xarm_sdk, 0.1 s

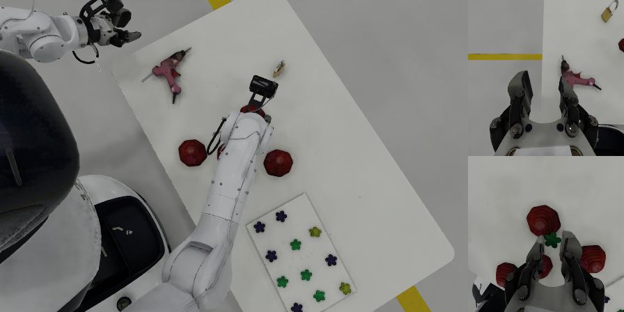R 523 51 65, 34 25 -91, 59 -80 0, 29. L 356 435 152, 82 2 -58, 2 -100 0, 55. Camera 306 -177 1107, 10 17 -98, 86 -52 0
right.set_servo_cartesian([523.0, 51.4, 64.7, -179.8, -24.9, 36.4])
right.set_gripper_position(200)
left.set_servo_cartesian([356.1, 434.5, 152.2, -180.0, -54.8, 1.1])
left.set_gripper_position(381)

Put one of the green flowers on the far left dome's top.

right.set_servo_cartesian([527.0, 64.8, 65.7, -180.1, -25.2, 36.4])
right.set_gripper_position(123)
left.set_servo_cartesian([356.0, 434.3, 152.3, -180.0, -54.8, 1.1])
left.set_gripper_position(388)
